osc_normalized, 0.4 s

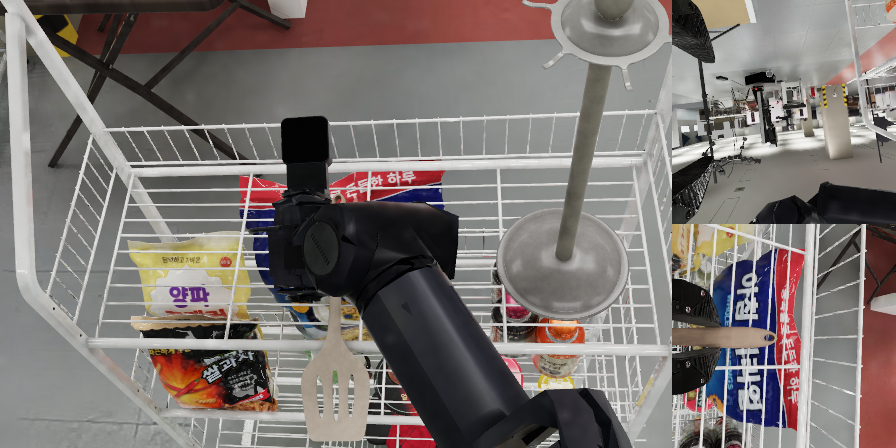R 620 -48 43, 50 2 -87, 5 -100 0, 22. L 164 -15 110, 9 -100 -2, -11 -3 99, 94. Camera 146 -199 885, 51 15 -85, 6 -99 -14

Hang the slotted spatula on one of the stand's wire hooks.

[-0.057, -0.030, 0.222, 0.013, -0.039, -0.002, 1.00, 0.000, 0.000, 0.000, 0.000, 0.000, 0.000, -1.00]
